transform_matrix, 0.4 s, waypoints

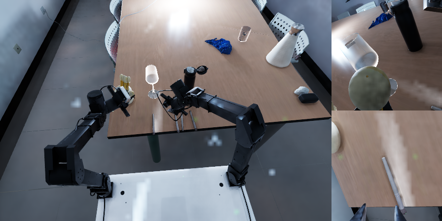R 353 -12 133, 35 47 -81, -38 -72 -58, 27. L 388 159 220, 63 -75 -21, -73 -49 -48, 13. Camera -179 22 881, 57 -3 -82, -8 -100 -2
right matrix: 0.856 -0.385 0.346 0.353 -0.513 -0.717 0.471 -0.012 0.067 -0.581 -0.811 0.133; gripper: 0.027
left matrix: -0.259 -0.730 0.633 0.388 -0.455 -0.485 -0.746 0.159 0.852 -0.482 -0.206 0.220; gripper: 0.013

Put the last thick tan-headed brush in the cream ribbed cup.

right matrix: 0.928 -0.140 0.346 0.339 -0.236 -0.939 0.252 -0.090 0.290 -0.315 -0.904 0.098
left matrix: 0.212 -0.655 0.725 0.472 -0.433 -0.728 -0.531 0.220 0.876 -0.201 -0.438 0.247; gripper: 0.000
